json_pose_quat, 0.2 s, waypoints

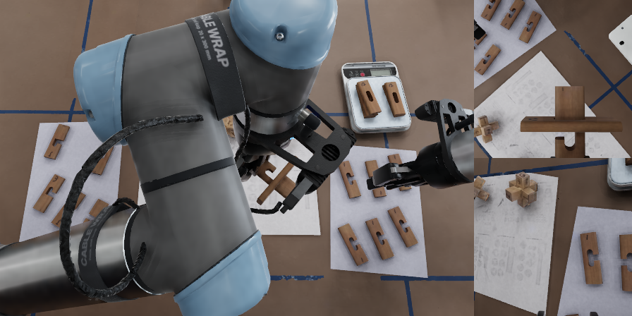R 371 -311 149, 2 39 -92, 9 -92 -38, 46. L 362 -60 299, -2 0 -100, -76 65 1, 28. Camera 182 -25 809, 34 -1 -94, 0 -100 1
{"right": {"position": [0.371, -0.311, 0.149], "rotation": [0.196, -0.979, -0.041, -0.019], "gripper": 0.046}, "left": {"position": [0.362, -0.060, 0.299], "rotation": [0.009, 0.418, -0.909, -0.004], "gripper": 0.028}}

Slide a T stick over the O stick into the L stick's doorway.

{"right": {"position": [0.379, -0.367, 0.065], "rotation": [0.003, -0.998, -0.064, 0.000], "gripper": 0.045}, "left": {"position": [0.372, -0.072, 0.300], "rotation": [0.009, 0.218, -0.976, -0.002], "gripper": 0.000}}
